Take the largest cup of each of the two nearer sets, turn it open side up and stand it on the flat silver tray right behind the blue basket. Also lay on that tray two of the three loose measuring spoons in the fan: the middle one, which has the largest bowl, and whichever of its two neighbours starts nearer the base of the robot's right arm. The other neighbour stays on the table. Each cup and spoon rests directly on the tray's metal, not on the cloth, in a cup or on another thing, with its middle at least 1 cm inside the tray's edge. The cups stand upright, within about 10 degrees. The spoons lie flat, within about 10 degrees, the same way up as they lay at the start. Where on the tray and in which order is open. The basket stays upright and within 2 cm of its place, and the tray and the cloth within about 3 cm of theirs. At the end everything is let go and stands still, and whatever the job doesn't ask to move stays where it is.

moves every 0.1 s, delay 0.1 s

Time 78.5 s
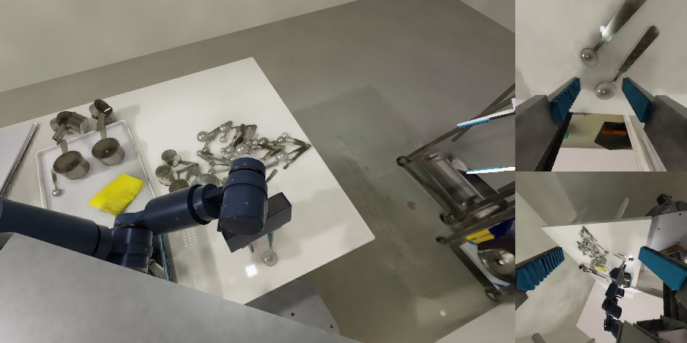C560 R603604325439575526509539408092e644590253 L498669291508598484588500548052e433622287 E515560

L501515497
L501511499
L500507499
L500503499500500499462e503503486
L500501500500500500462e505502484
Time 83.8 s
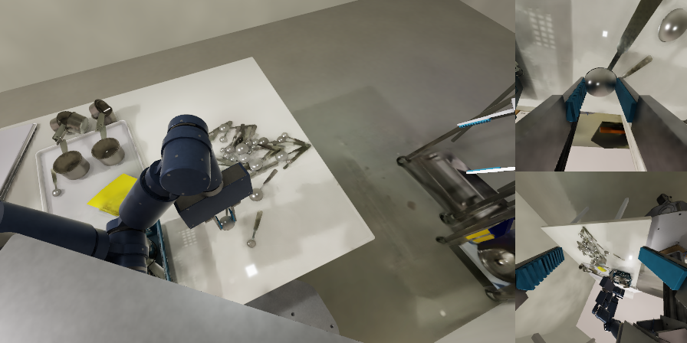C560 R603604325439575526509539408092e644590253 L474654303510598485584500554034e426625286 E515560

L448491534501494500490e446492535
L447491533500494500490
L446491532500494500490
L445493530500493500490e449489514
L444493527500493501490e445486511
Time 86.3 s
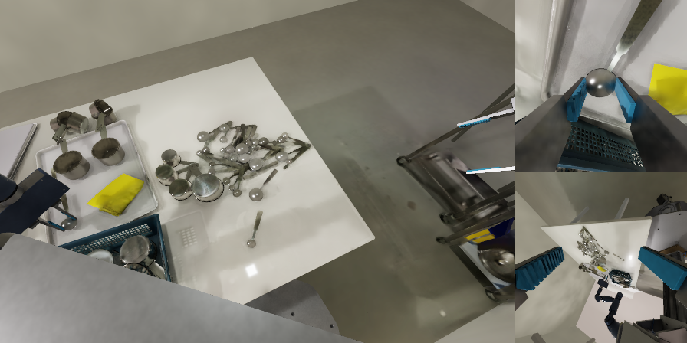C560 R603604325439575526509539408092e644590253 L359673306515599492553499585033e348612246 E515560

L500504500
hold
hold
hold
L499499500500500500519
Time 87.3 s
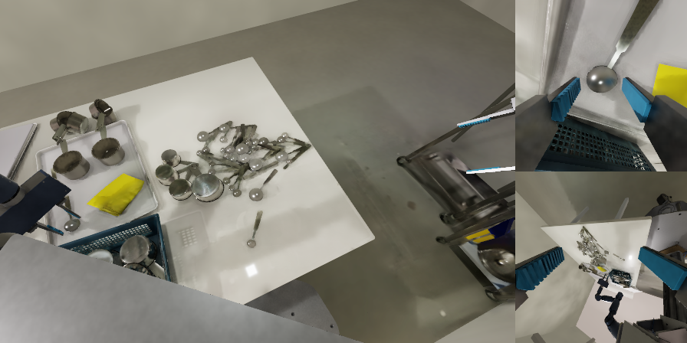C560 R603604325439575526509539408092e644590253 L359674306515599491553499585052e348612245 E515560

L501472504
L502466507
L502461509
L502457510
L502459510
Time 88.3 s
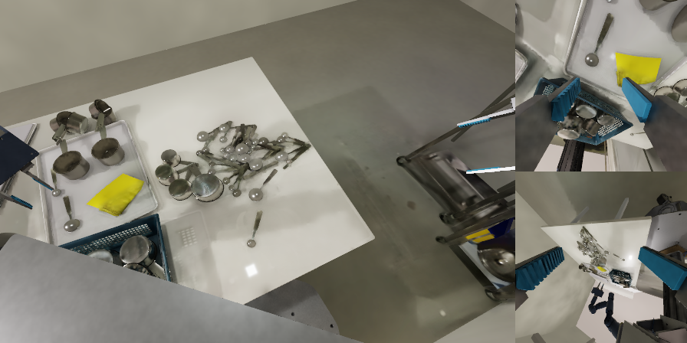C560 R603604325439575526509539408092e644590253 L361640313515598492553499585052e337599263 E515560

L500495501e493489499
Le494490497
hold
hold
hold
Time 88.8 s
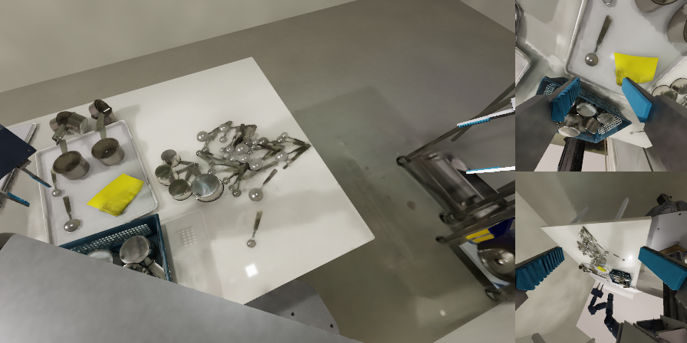C560 R603604325439575526509539408092e644590253 L361638313515599492553499585052e334595263 E515560

hold
hold
hold
hold
hold
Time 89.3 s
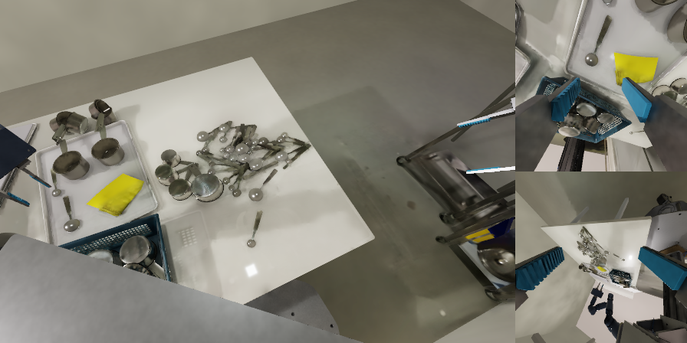C560 R603604325439575526509539408092e644590253 L361638313515599492553499585052e334595264 E515560

hold
hold
hold
hold
hold
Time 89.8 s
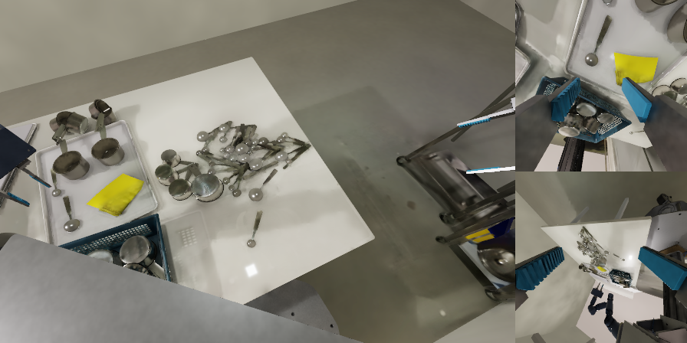C560 R603604325439575526509539408092e644590253 L361638313515599492553499585052e334595264 E515560

done
